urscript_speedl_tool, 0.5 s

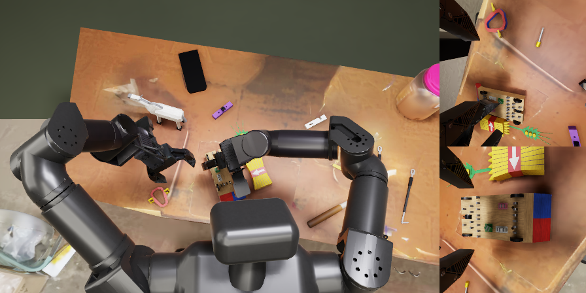R 17 1246 370, -15 97 21, -94 -7 -34, 103. L -119 1182 307, 37 92 -12, 86 -30 41, 103. Camera 1315, 1 95 32, 100 -1 0

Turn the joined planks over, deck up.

speedl(in_tool([-0.005, 0.005, 0.003, 0.04, -0.01, 0.00]), a=5) # right
rq_move(0) # right
speedl(in_tool([-0.003, -0.009, -0.011, 0.00, 0.00, 0.00]), a=5) # left
rq_move(1) # left
